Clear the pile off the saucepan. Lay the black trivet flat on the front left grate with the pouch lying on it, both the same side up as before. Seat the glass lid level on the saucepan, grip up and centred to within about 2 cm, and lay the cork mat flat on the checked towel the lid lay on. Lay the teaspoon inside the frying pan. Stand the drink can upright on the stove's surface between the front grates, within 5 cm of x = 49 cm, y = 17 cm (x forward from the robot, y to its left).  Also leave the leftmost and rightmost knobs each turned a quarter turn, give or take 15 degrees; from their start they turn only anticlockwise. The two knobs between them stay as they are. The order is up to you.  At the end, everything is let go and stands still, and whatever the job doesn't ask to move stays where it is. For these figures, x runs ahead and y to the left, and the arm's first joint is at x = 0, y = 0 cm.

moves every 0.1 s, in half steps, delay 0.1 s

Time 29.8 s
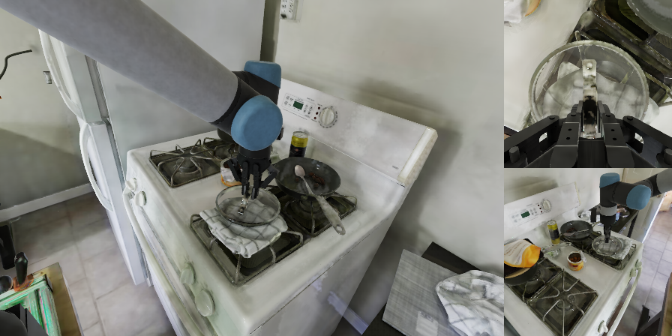C533 R503595372498600491593499464015

R347470555501508502490
R317490573499524504490
R300502584498538507490
R312520583497548509490
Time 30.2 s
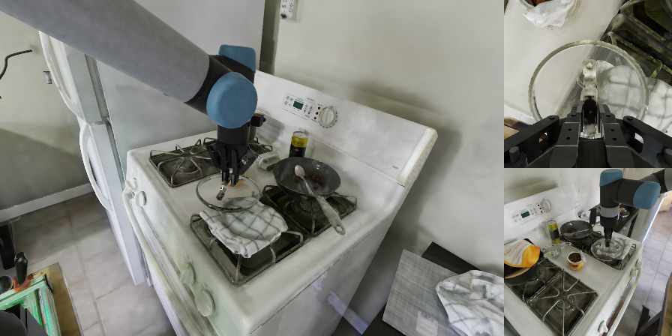C533 R485591379497600491591499459015

R330536580497552509490
R375568558496540507490
R415594538498528507490
R450598521497516505490
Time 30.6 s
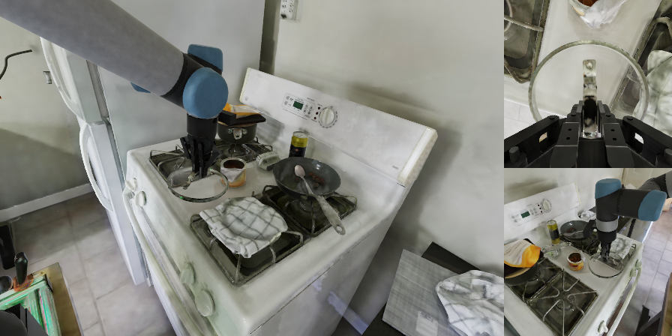C533 R467596389492599491581501442015

R471592508499510502490
R484576503
R489562499
R493544498
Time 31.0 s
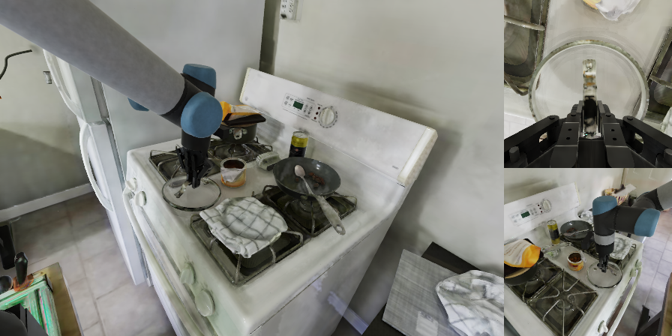C533 R464606390491599491579502439015

R495530497
R495520497
R495512497
R495508497
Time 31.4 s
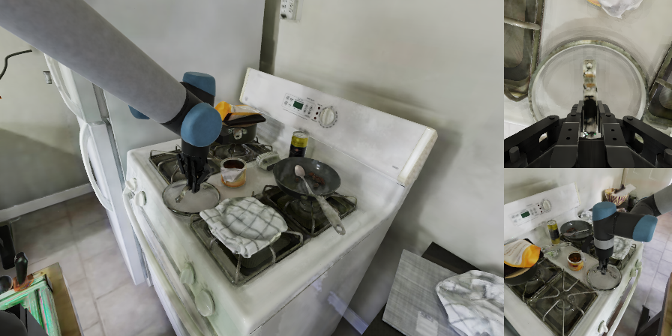C533 R464609390491599491579502439015

R498504499
hold
hold
hold
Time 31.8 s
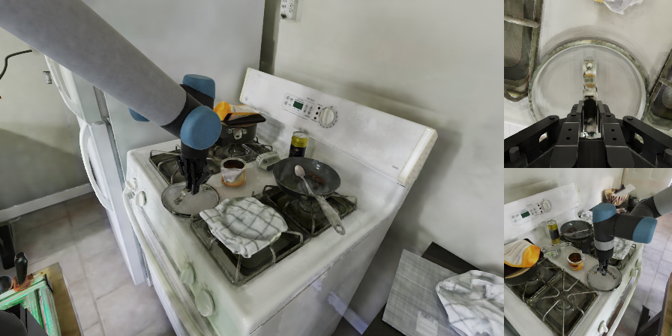C533 R463610390490599491579502438015

hold
R500496500500498500519
R500496500500498500519
R503474503500500500519
R506452507500500500519
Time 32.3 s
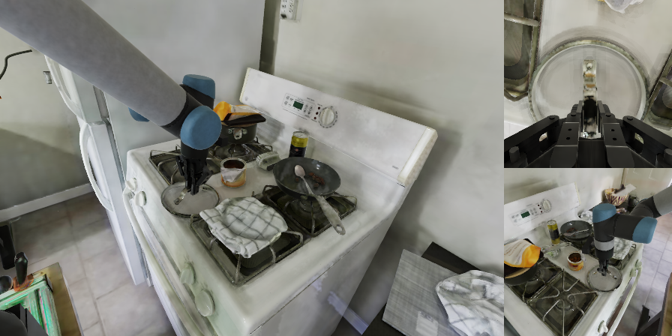C533 R463610389490599490579502439020

R514424519508502514514
R517402530517506528500
R524396547537512554500
R528394560553516574500
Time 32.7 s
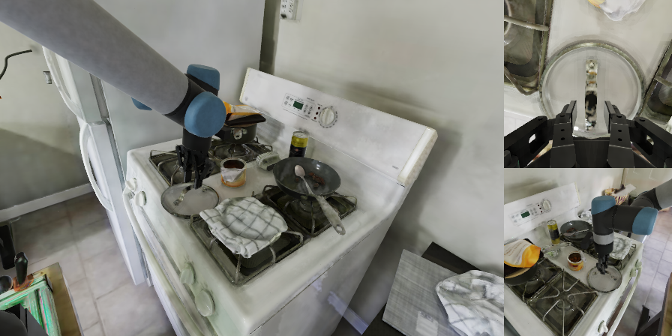C533 R464601392482598494578510438034

R526394567572520589500
R525394570587524595500
R517396572601530593500
R513400573608536589500
